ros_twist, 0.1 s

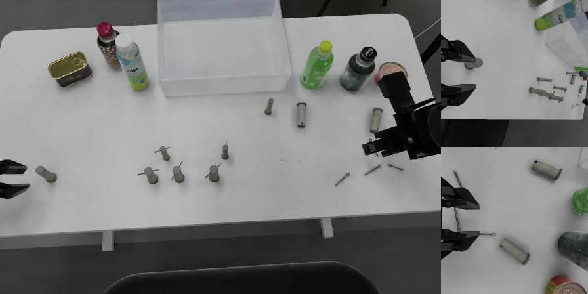R 467 -359 55, 21 10 -97, 31 -95 -3, 36. L 370 449 95, 24 -66 -71, -94 -35 1, 36. Camera 143 11 846, 38 0 -93, 1 -100 0

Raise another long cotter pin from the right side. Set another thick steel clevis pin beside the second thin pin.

right_twist: {linear: {x: 0.022, y: -0.075, z: -0.011}, angular: {x: -0.13, y: 0.15, z: -0.12}}
right_gripper: {position: 0.036}
left_twist: {linear: {x: 0.003, y: 0.078, z: 0.004}, angular: {x: 0.00, y: -0.01, z: -0.05}}
left_gripper: {position: 0.038}
